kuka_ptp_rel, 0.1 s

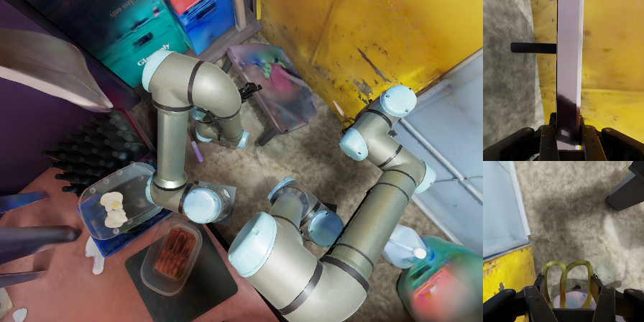R joints 58 -107 131 -115 -90 -70, 352 -269 462, 1 0 -100, -61 79 0, 60. L joints 80 -41 136 -238 -122 -245, 513 108 308, 57 -64 -52, 33 -40 86, 27. Camera 86 10 1391, 10 10 -99, 17 -98 -9

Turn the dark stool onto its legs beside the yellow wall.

R: GRIP(50.6)
L: PTP_REL {A1 -0.44, A2 1.23, A3 -0.04, A4 -2.42, A5 0.74, A6 -1.07}
L: GRIP(0.0)
